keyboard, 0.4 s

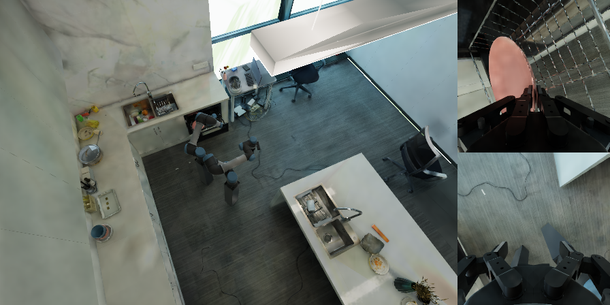R 255 2289 1162, 1 100 -1, 14 -2 -99, 85. L -373 2861 1933, -59 81 4, 81 59 -5, 7. Camera 2987, 0 89 45, 100 0 0

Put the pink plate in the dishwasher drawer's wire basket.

L> a3 f11 w5 x7
